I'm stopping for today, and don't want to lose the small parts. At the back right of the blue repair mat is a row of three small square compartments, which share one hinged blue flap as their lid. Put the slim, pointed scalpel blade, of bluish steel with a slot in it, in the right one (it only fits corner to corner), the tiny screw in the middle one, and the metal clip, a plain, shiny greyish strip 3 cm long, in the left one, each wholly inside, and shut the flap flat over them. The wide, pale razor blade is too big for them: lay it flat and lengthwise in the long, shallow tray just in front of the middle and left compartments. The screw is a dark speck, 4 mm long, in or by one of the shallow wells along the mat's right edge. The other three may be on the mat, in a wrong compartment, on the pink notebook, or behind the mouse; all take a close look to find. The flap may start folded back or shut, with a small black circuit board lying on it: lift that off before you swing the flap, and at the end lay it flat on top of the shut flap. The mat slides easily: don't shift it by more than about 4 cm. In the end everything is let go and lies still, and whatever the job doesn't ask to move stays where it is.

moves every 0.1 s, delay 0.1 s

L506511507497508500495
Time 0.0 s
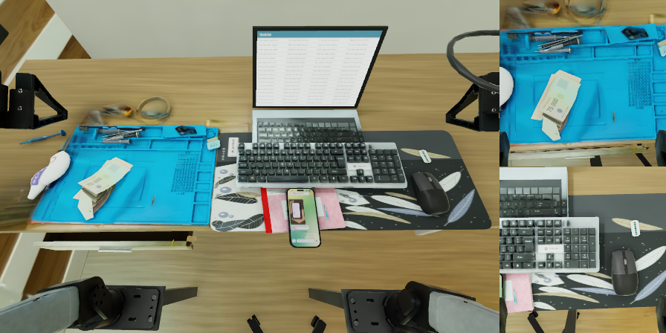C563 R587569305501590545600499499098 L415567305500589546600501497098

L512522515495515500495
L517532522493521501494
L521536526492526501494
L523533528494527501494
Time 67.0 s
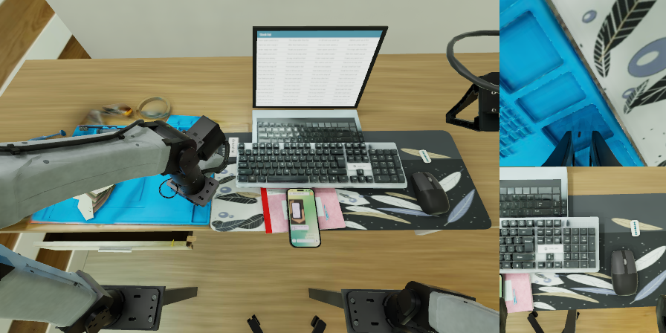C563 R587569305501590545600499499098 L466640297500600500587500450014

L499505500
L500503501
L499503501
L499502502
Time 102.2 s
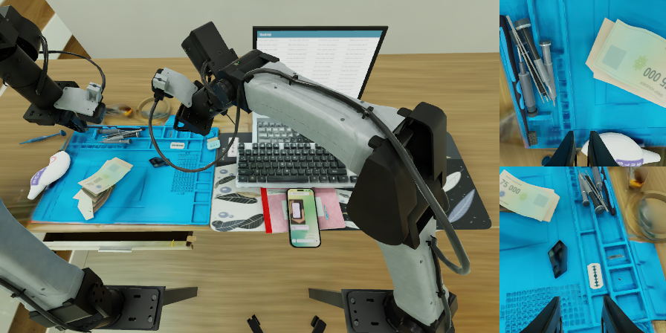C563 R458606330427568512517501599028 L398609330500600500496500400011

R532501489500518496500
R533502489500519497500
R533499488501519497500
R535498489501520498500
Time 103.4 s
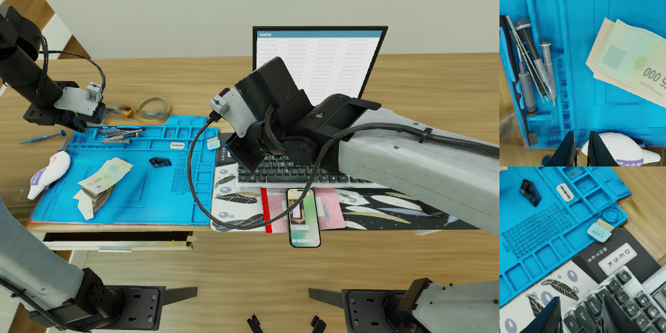C563 R492603314448575540560499580028 L398609330500600500496500400011

R538507487498519496500
R536511486497517495500
R540511484496518495500
R542511483496520495500
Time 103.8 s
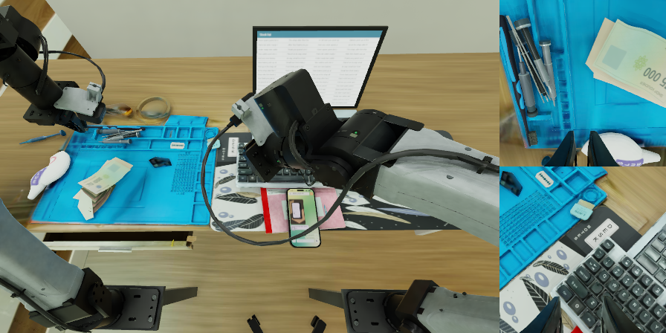C563 R501601310454576547571499571028 L398609330500600500496500400011

R539513484496518494500
R541513482496519494500
R543513482495520494500
R541515484495518494500
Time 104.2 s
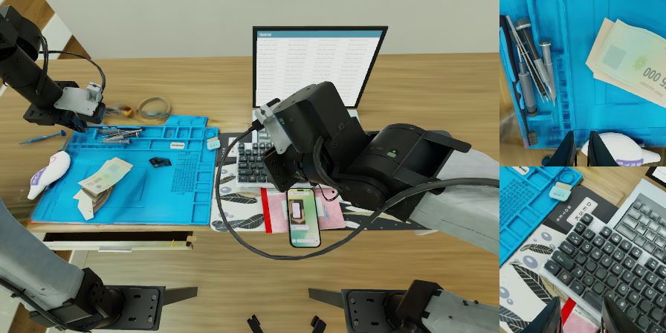C563 R511601305463578551580499560028 L398609330500600500496500400011

R543514483495519494500
R546514482495520494500
R542516483495519493500
R542522483495519493500
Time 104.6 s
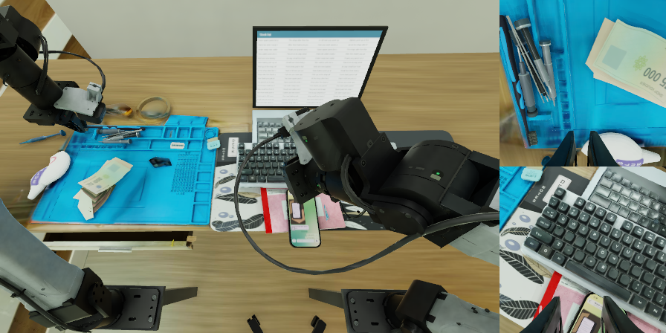C563 R523601299474580554589499545028 L398609330500600500496500400011

R543530484494519492500
R538532485494516492500
R537535487494516492500
R535537488495516492500
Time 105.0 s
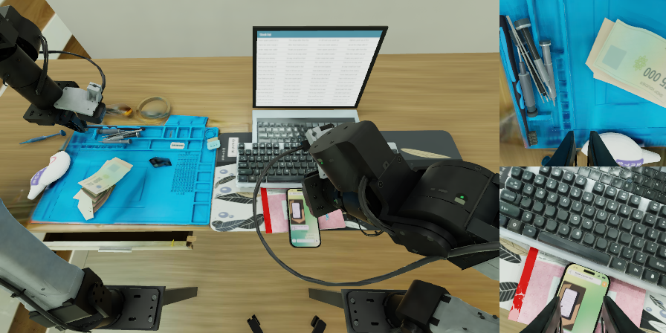C563 R531606294482583552594498535028 L398609330500600500496500400011

R532536490495514492500
R533537490495514492500
R533537491496514493500
R529533492498513494500
